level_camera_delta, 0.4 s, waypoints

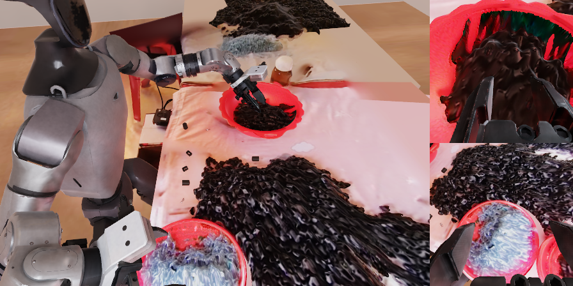R -68 424 159, 73 60 32, 39 1 -92, 81. L 141 544 671, 65 68 -34, -46 -1 -89, 38. Camera 616, 0 73 69, 100 0 0

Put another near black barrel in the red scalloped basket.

L419473498494529492501
